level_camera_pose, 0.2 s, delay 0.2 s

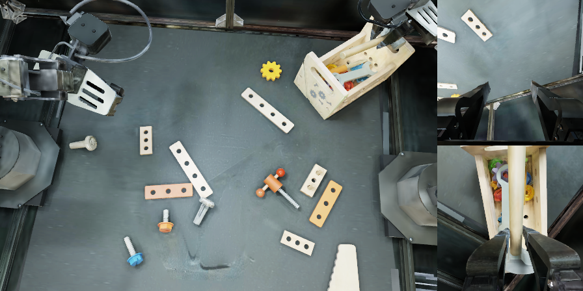R 332 547 393, -21 97 -12, -48 0 88, 14. L -225 545 281, 18 89 41, -86 -5 51, 60. Camera 711, 0 96 29, 100 0 0
R583637348479597488452500588014 L444636320518589541414495551060

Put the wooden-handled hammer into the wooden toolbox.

R583649348480597489452500588000 L444636320518590541414495551060
